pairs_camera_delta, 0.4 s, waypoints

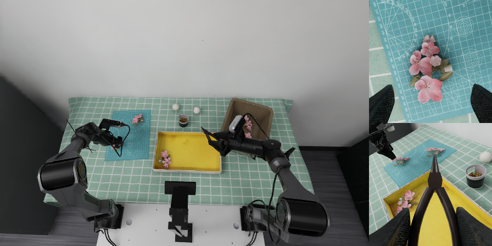R 122 64 800, -80 -13 59, 55 -57 61, 46. L -348 94 946, 7 28 96, 98 17 -12, 78. Camera 926, -1 -52 -86

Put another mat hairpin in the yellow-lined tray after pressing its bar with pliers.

R: position x=+0 y=+0 z=+0 rotation rx=-0.1 ry=+0.0 rz=+0.0 grip=-16 | L: position x=+0 y=+6 z=+41 rotation rx=+0.2 ry=+0.1 rz=+0.1 grip=+1
